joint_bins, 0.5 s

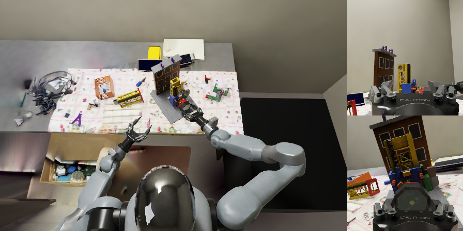R joints 8 36 -81 96 90 28 6, 594 -101 77, 79 56 -24, 50 -82 -27, 72. L joints 72 -51 -15 -101 -38 -26 25, 471 122 149, 73 -65 22, -67 -75 -1, 77. Camera -1 -19 1221, 43 -1 -90, -2 -100 0

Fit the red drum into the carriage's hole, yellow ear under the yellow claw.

123 128 137 127 125 123 129 80 128 128 128 128 128 128 128 196
